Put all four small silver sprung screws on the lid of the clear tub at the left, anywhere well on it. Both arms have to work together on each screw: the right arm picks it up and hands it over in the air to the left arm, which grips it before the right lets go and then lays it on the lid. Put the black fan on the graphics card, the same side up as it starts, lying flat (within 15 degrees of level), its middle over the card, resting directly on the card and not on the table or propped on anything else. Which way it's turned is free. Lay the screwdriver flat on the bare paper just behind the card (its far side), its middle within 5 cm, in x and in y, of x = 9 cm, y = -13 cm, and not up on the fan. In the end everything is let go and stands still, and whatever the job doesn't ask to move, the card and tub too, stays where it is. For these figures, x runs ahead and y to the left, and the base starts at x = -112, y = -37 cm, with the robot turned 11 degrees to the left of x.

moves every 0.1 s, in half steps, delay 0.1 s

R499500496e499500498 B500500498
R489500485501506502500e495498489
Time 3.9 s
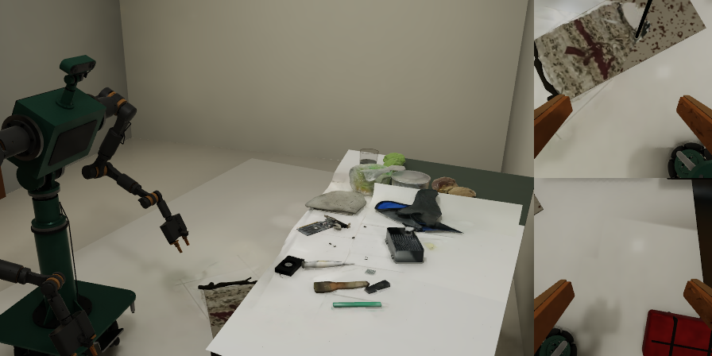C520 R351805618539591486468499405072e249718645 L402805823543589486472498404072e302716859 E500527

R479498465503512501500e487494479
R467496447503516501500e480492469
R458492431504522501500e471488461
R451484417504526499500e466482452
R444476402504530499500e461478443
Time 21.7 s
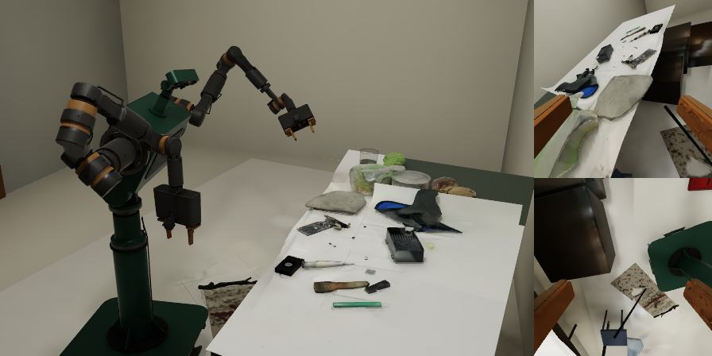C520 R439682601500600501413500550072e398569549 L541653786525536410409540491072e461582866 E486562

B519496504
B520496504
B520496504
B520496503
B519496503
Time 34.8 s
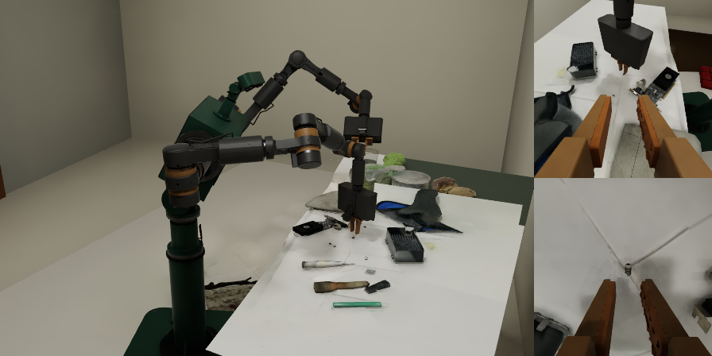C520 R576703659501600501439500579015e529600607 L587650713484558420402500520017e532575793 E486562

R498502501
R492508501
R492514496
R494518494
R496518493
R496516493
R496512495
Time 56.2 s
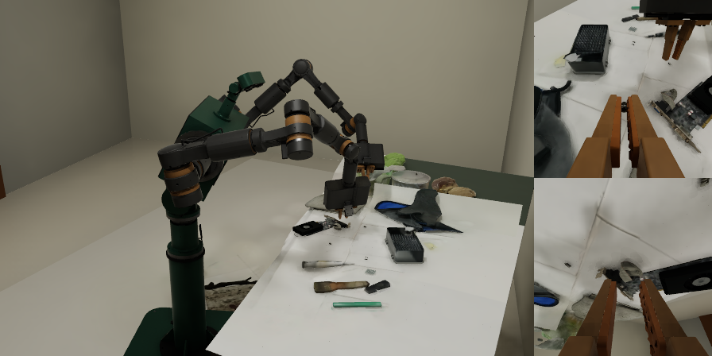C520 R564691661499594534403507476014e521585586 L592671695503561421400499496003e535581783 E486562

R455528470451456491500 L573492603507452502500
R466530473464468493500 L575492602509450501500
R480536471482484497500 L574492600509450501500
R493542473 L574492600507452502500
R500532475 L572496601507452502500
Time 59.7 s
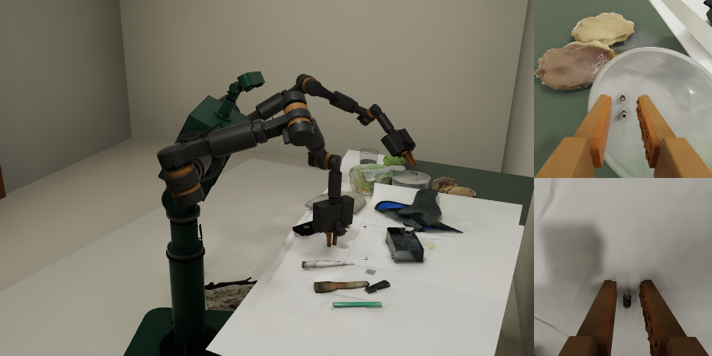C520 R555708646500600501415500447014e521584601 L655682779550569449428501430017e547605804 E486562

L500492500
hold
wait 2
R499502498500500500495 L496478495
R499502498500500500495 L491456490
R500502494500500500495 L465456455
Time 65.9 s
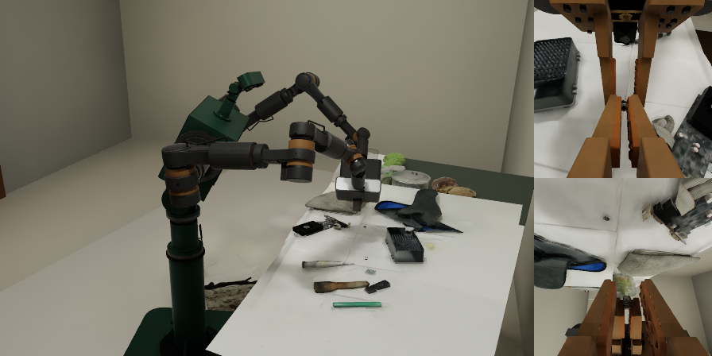C520 R579681671514569571402500519015e524596570 L580678673484558420402500519003e539593770 E486562

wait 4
R498508494 L504486520
R498514488 L508472539
R497518490496496499500 L520466555500496500500
R498522494493494498500 L526468563500492500500
R500518500484486495500 L546476580504474501500
R499516504474476491500 L564484595507456502500
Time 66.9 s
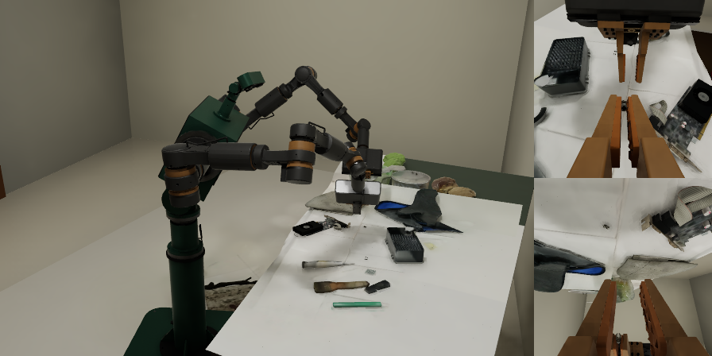C520 R579684670512572568401502516015e524597571 L585672685489559420401500513003e538587777 E486562

R500512515471472488500 L572488601507452502500
R502514520469470489500 L575490602507452502500
R502514520467470489500 L575492602507450502500
R501514523467470489500 L575490602507450502500
R503514522469470489500 L573492603507452502500
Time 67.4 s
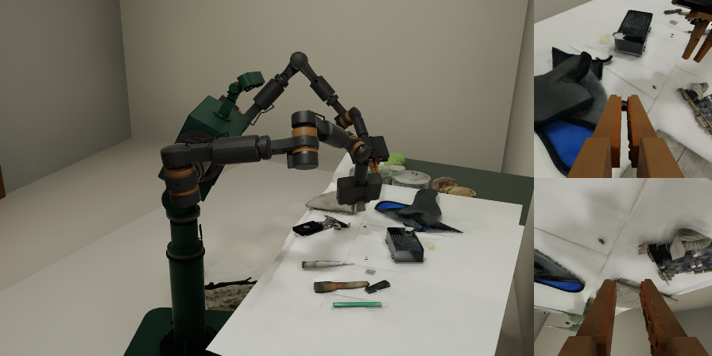C520 R579689673504588547402512487015e526594590 L604670712523564427405499469003e532576790 E486562

R503514522469470489500 L573494603507452502500
R500514521467470489500e493502595 L573498603508450504500
R500514521467470489500e491506595 L573500603509452503500
R502514520469470489500 L570502601504474501500
R502514520469470489500 L570504600502494499500
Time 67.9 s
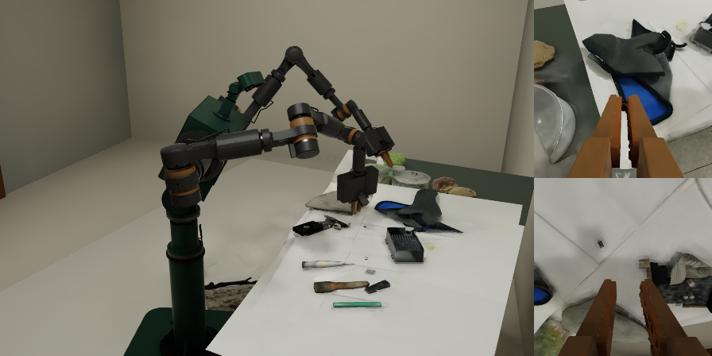C520 R579692678504598520411513456015e525594613 L624669739549569447427500432003e529572793 E486562

R503514516470470491500 L571512605
R502514514470470491500 L573514605
R504514513474476491500 L571516605
R503516516481482493500 L571518605
R510522512491492497500 L564526595
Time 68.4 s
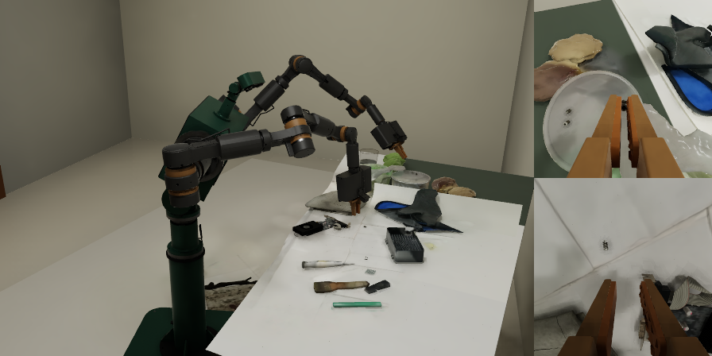C520 R580696681511599495426505433015e522601631 L643670766550569448428501431003e538584800 E486562

R515528508 L554536584
R515528501 L534554552
R514524498 L515572527
R511518496 L503566510
R508512498 L501554504
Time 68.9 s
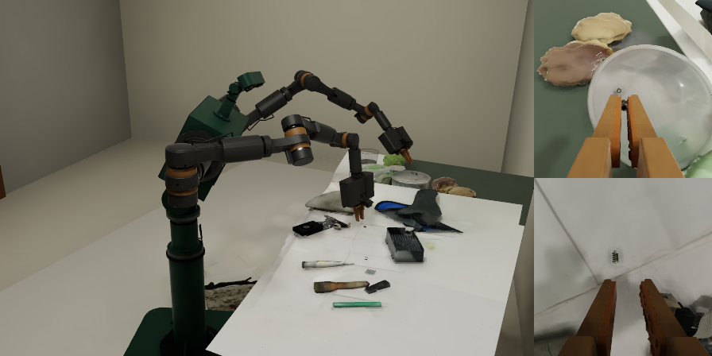C520 R584702682512599493427504431015e522608636 L652682781550570449428501431003e546601806 E486562

R506510498 L500538500
R506508498 L498524501
R504504499 L498514501
L500504500
hold
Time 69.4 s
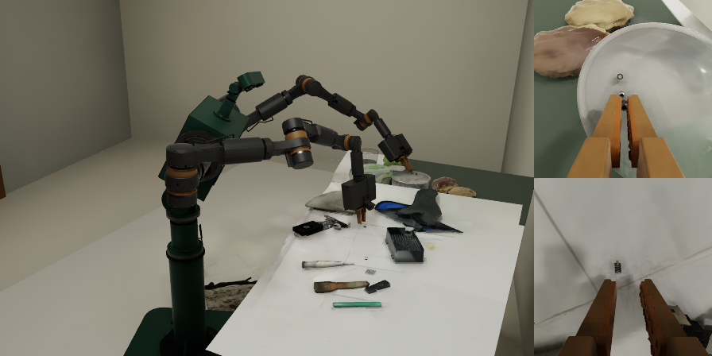C520 R586704681512599493427504431015e523610636 L653689781550570449428501431003e547606806 E486562

hold
hold
R504504499 L500500500500500500514
R507508496 L500500500500500500513
R511514494 L500500500500500500507
R515518495
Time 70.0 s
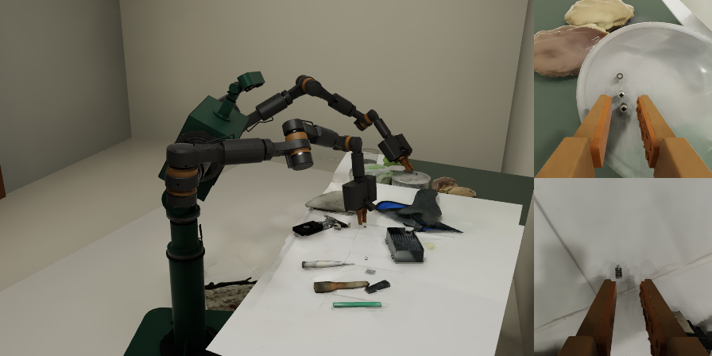C520 R587705680512599493427504431015e523612637 L653689781550570449428501431016e547606806 E486562

R514520498 L500500500
R511518496 L501498502
R508512498 L500478500
R504508501 L500460500
R503506501 L501456502
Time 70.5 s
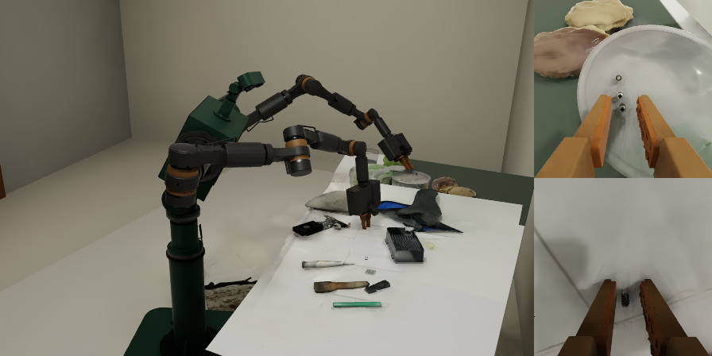C520 R590708679512599492427503431015e523617638 L653687781550570449428500431016e547605806 E486562

R502506499 L500462500
R500506500 L500478500
R500504500 L501494502
R500506500
R500506500 L500504500
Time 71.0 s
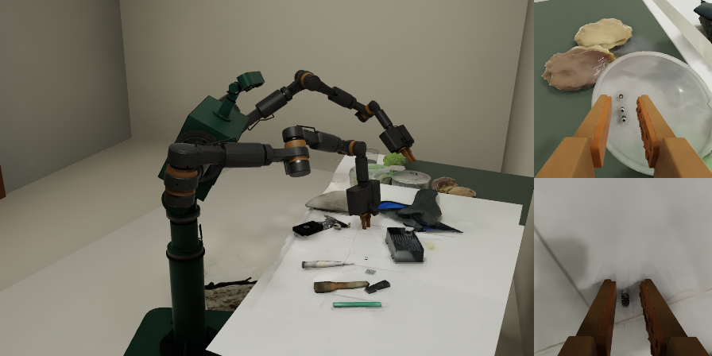C520 R590708679512599492427504431015e523617639 L654679780551569448428501431016e546600806 E486562

R498504501 L500504500
R498504501 L501504502
R500506500 L500506500
R500506500 L500506500
R500506500 L500504500
R500506500 L500504500
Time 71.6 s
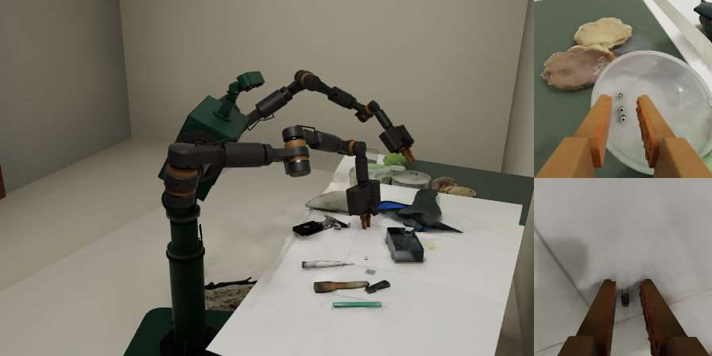C520 R590708679512599492428504431015e523617639 L653679780550569448428501431016e546600805 E486562

R500506500 L501504502
R500504500 L500504500
R499504503 L500506500
R499506503500500500495 L496482495
R500506500500500500495 L490458489
R504504499500500500495e502502499 L466458454
R498500501501500502495 L445472421
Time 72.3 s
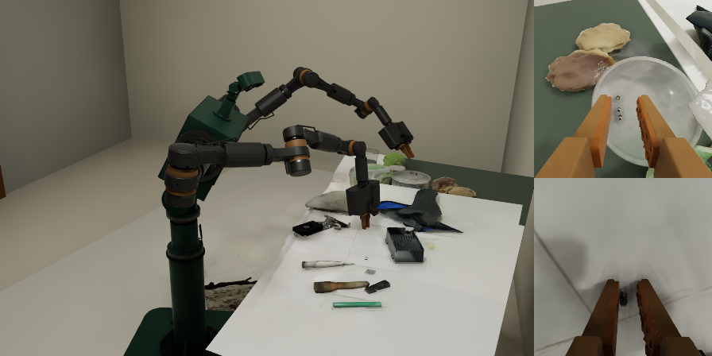C520 R589708679512599492428503431010e523617638 L651674778551570449428501430016e543595804 E486562

R503500501500500500495 L433480402
R502500499500500500495 L432482400
L430486401
L430488401
R500480500 L427490400
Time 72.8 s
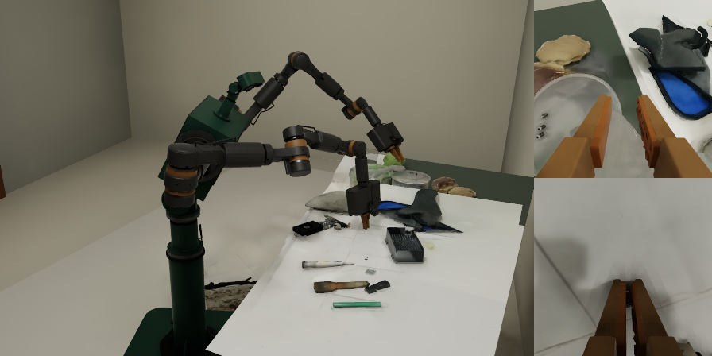C520 R590708678512599492428503431003e523616637 L634670753550570449428501430016e534577796 E486562

R499458498500500500507 L428492399498504501500
R494452494511512503500 L428494399496526499500
R488454489523522507500 L426498400493544498500
R486458481540538512500 L427500404491548499500
R481466481554550518500 L427502404491550499500
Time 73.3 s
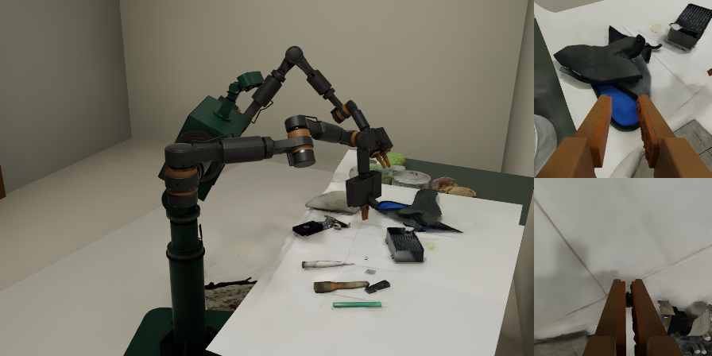C520 R587698678508600504420509441003e525606627 L614668726538567437415499448016e529572793 E486562

R480466471557554520500 L427504403491550499500
R478468469557554520500 L426506404491550499500
R476468470557554520500 L426508404493550498500
R474470470557554520500 L428508403493550498500
R480476477549546516500 L434510412493548498500
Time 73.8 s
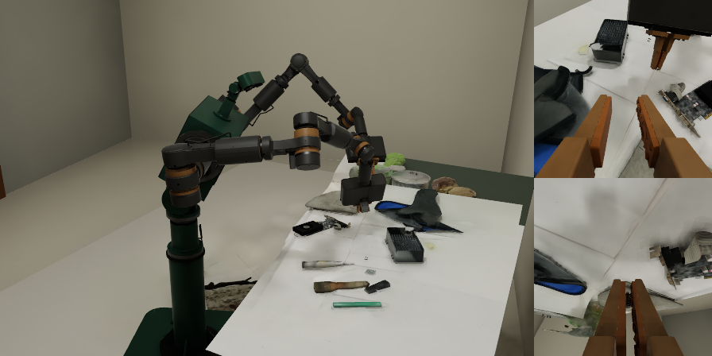C520 R581689674506584553401510494003e527596589 L594668701505561421400499493016e534579788 E486562

R486480481540538515500 L443512419493546498500
R489482491524522509500 L459520431496526499500
R491482499510508505500 L471528442498508501500
R499480504 L480528450
R501480510 L486532456
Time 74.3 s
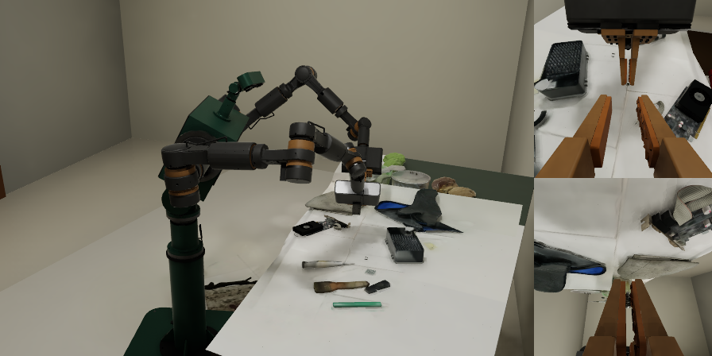C520 R579683670514570570402500519003e524596569 L582671681485558420402500519016e538588776 E486562

R501488508 L493524471
R499496504 L495516483
L498510492
L499504496
hold
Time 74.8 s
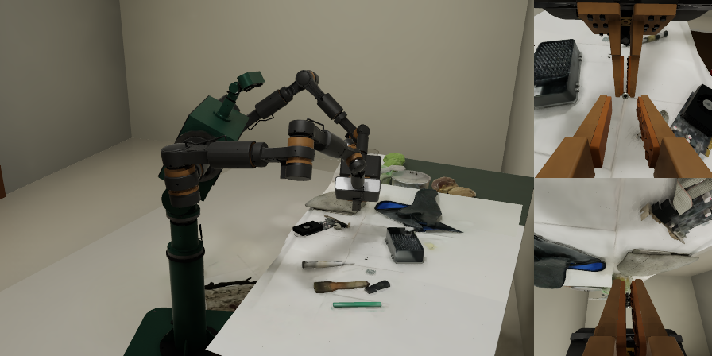C520 R579681672514569571402500519003e523595570 L580676676484558420402500519016e539592772 E486562

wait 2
L498508494
L496512487
L495512485
L496510487
L498508492
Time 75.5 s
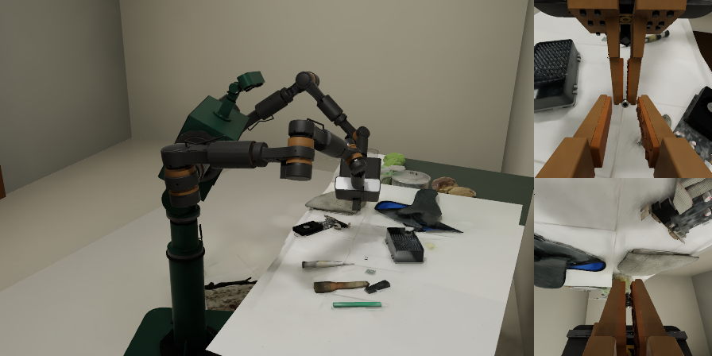C520 R579681672514569571402500519003e523595570 L580677673484558420402500519016e539593770 E486562

L499504498
hold
hold
L500502500500500500495
L500502500500500500495
L500502500500500500495
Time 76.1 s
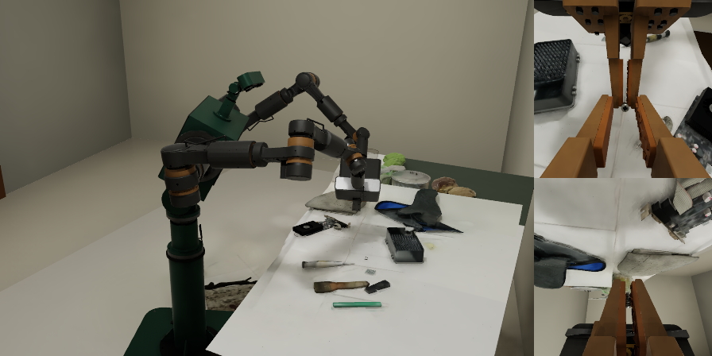C520 R579681672514569571402500519003e523595570 L579678673484558420402500519014e539593770 E486562

L500502500500500500495
L500502500500500500495
L500502500500500500495
L500502500500500500495
hold
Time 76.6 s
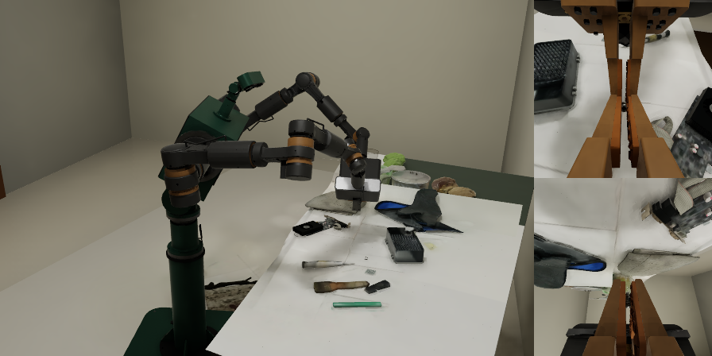C520 R579681671514569571402500520003e523595570 L579678673484558420402500519003e539593770 E486562

hold
hold
L500502500500500500507
hold
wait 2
R500502500500500500514
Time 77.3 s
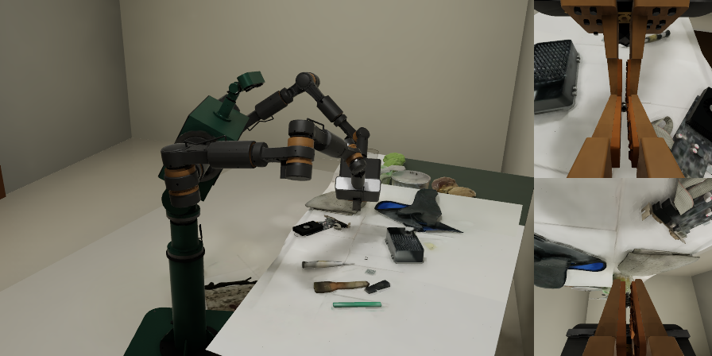C520 R579681671514569571402500520003e523595570 L579678673484558420402500519003e539593770 E486562

R500502500500500500512
R500502500500500500505
hold
hold
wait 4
R497516484498500501530 L505488522
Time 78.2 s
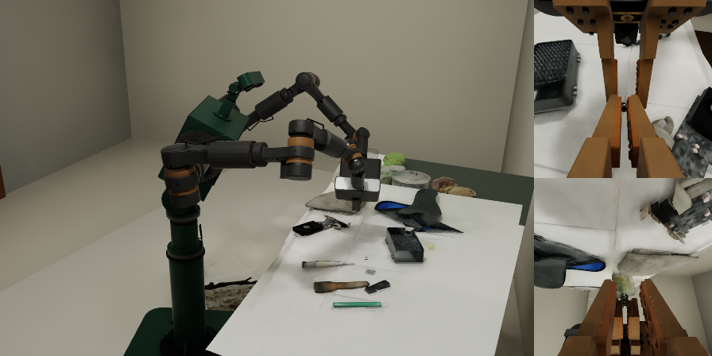C520 R579681672514569571402500519015e523594570 L580678673485558420402501519003e539593771 E486562

R492528469498500501530 L509474541
R476524445489522512521 L522468554500496500500
R461518424480540521509 L528470562502492499500
R451512405471548526500e441390533 L546476580504474501500
R444510396467554529500e436392550 L564484595507456502500
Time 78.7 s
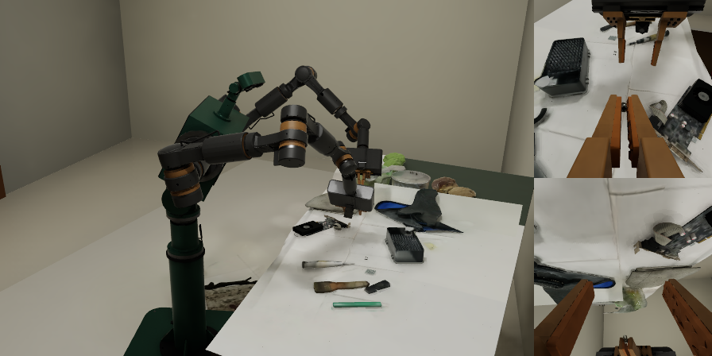C520 R572685658519578560409492540044e517584571 L585672685489558420401501514003e538587778 E486562

R441508395467556527500 L572488601508452504500
R443508394467556527500 L575490602507452502500
R441508395467554529500e451444558 L575492602507450502500
R441508395467556529500e463464543 L573490603507450502500
R445510400469556529500 L573492603509452501500
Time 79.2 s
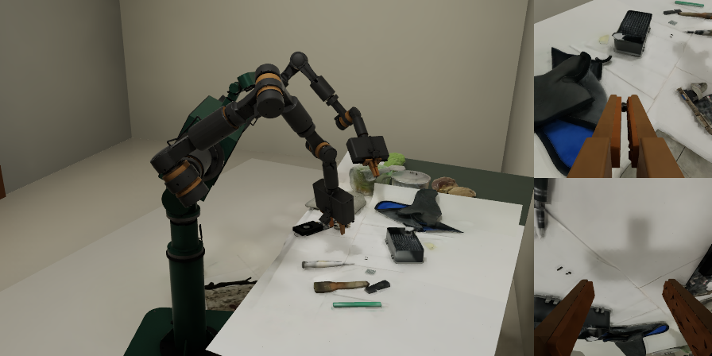C520 R556689631515596523446488584044e503563587 L604670712523564427405499469003e532576791 E486562

R446512404469554529500 L573494603507452502500
R463528430479536519500 L573498603507450502500
R478542459488520510500e525522494 L571500603508452504500
R488546481494510506500e532528481 L569502604505474503500
R494544495 L567506605502494499500
